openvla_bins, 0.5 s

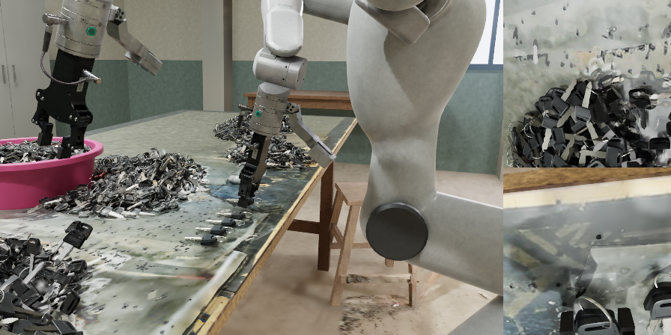R -9 58 919, -23 93 30, -34 21 -92, 28. L -278 -37 664, -36 87 34, 79 47 -38, 36. Camera 294, 1 -97 -23

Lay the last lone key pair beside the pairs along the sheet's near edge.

128 135 129 128 128 127 144 128 128 128 128 128 128 130
